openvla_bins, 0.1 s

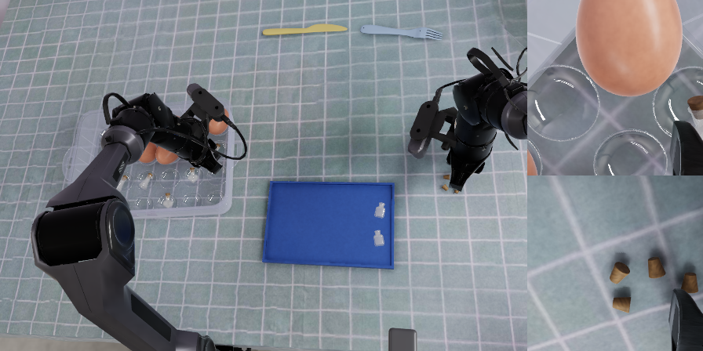R 337 -16 868, 22 40 89, 43 -86 28, 13. L -99 -41 967, 38 22 90, 66 62 -43, 17. Camera 863, -21 -38 -90

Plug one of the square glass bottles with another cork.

128 128 128 128 128 128 33 128 128 128 128 128 128 29
